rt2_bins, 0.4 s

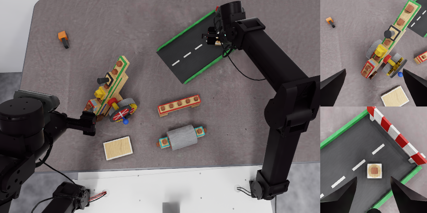R 556 -231 83, 53 -10 -84, -11 -99 5, 54. L 240 246 260, 67 -16 -72, -23 -97 0, 91. Camera 76 32 765, 30 -1 -95, -5 -100 0

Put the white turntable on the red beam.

0 128 128 126 128 128 128 106 128 128 128 128 128 127 0
